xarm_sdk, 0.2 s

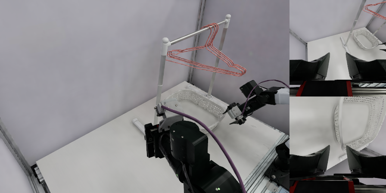R 297 -300 108, 49 41 -77, 86 -11 49, 56. L 293 237 384, 92 -35 -19, -35 -94 2, 56. Camera 15 521 829, 60 -52 -61, -65 -76 0
right.set_servo_cartesian([297.3, -299.7, 107.8, 147.2, -24.1, 97.5])
right.set_gripper_position(558)
left.set_servo_cartesian([293.4, 237.2, 383.9, 174.8, -78.7, -15.4])
left.set_gripper_position(561)

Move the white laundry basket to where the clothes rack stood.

right.set_servo_cartesian([303.2, -289.9, 119.8, 145.6, -21.5, 102.1])
right.set_gripper_position(559)
left.set_servo_cartesian([279.5, 243.8, 403.9, 180.9, -81.2, -22.4])
left.set_gripper_position(562)
